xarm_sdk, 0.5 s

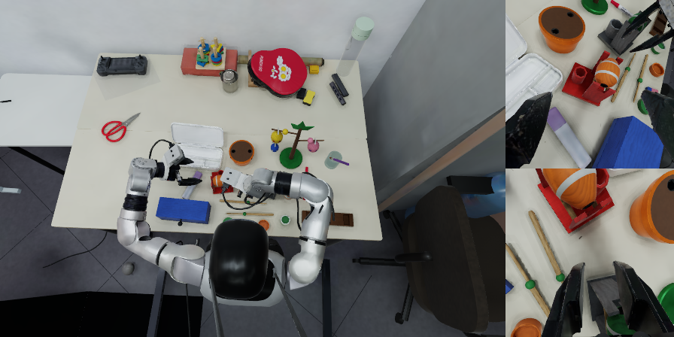R 282 33 93, 32 27 -91, 91 -34 22, 27. L 298 195 149, 22 -79 -57, -85 -44 29, 83. Camera -5 -18 1004, 35 2 -94, 6 -100 0
right.set_servo_cartesian([282.4, 32.5, 93.3, 166.2, -20.8, 74.8])
right.set_gripper_position(281)
left.set_servo_cartesian([297.9, 195.1, 149.3, 152.8, -50.0, -40.8])
left.set_gripper_position(850)

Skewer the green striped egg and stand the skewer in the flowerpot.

right.set_servo_cartesian([241.2, 28.3, 72.0, 172.7, -1.0, 82.3])
right.set_gripper_position(271)
left.set_servo_cartesian([298.2, 194.4, 150.1, 152.9, -50.1, -40.9])
